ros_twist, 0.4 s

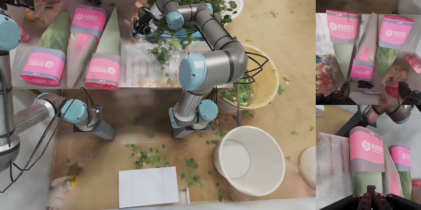R 447 52 247, -17 67 -73, 11 74 66, 1. L 290 443 564, 48 2 -88, -2 100 1, 88. Camera -248 -8 1097, 30 -7 -95, -3 -100 7

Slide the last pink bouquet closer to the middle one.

right_twist: {linear: {x: -0.001, y: 0.000, z: -0.002}, angular: {x: 0.00, y: 0.00, z: 0.00}}
right_gripper: {position: 0.000}
left_twist: {linear: {x: 0.000, y: 0.000, z: 0.000}, angular: {x: 0.00, y: 0.00, z: 0.00}}
left_gripper: {position: 0.088}
